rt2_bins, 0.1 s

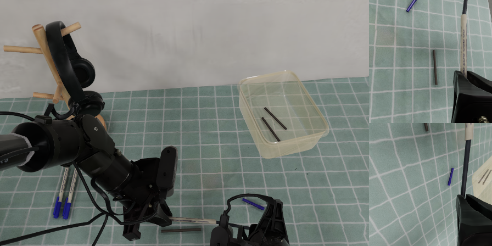R 195 -73 108, 58 -6 -81, 79 -17 58, 4. L 227 91 101, -22 -49 -85, -97 9 20, 8. Camera 35 38 641, 60 2 -80, -1 -100 -4

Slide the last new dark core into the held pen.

0 130 128 128 128 128 134 255 128 128 128 128 128 128 255
